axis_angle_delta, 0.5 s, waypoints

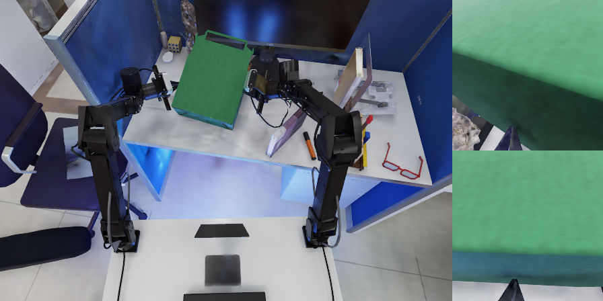R 494 -105 148, 41 74 -53, 91 -27 33, 0. L 547 145 148, 42 -90 -11, -76 -28 -59, 0. Camera -164 0 858, 50 -2 -86, -3 -100 1

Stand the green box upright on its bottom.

right position: 1.5 2.1 2.4; rotation: 0.05 -0.81 0.59 45.3
left position: -2.9 -0.1 1.0; rotation: 0.57 -0.82 -0.05 54.1
